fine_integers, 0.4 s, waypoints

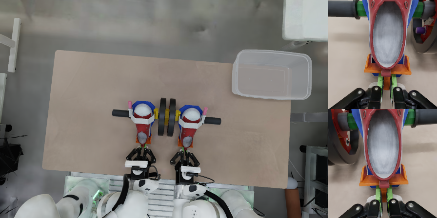R 316 -96 47, 83 -1 -55, -1 -100 0, 10. L 317 94 48, 82 -1 -57, 0 -100 1, 10. Camera 448 11 819, 5 0 -100, 8 -100 0
31607,-9629,4698,27634,-67,14836,962,31672,9416,4837,27774,1,14473,953

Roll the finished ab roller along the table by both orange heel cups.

31525,-9653,5133,27866,-16,14311,0,31530,9433,5261,28024,67,13963,0
